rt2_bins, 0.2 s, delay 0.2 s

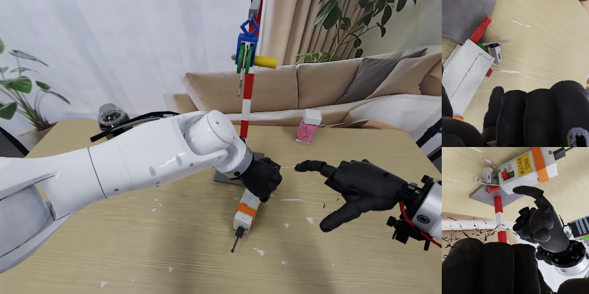R 368 -216 239, -6 72 -69, -99 -13 -6, 91, tips -33 -81 211, -16 -210 208, -4 -128 129, 4 -129 100, 23 -132 101. L 485 -109 142, 60 4 -80, -35 -88 -30, 66, tips -40 116 201, -23 200 197, -21 139 96, -6 135 87, 10 128 81. Camera 161 -12 621, 68 1 -74, 0 -100 -1

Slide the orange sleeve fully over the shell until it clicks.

0 124 124 120 110 117 131 9 128 128 128 128 128 128 128 128 128 128 128 128 128 128 128 126 125 121 133 136 128 65 128 128 128 128 128 128 128 128 128 128 128 128 128 128 128
